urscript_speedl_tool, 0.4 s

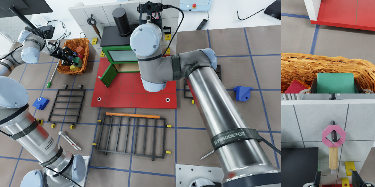R -19 501 512, 7 64 77, 100 -1 -8, 46. L -578 791 609, 47 88 5, 8 2 -100, 50. Camera 895, -15 91 38, 99 16 0

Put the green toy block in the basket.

speedl(in_tool([0.000, 0.000, 0.000, 0.00, 0.00, 0.00]), a=5) # right
rq_move(122) # right
speedl(in_tool([-0.005, -0.001, 0.007, 0.00, 0.00, 0.00]), a=5) # left
rq_move(229) # left
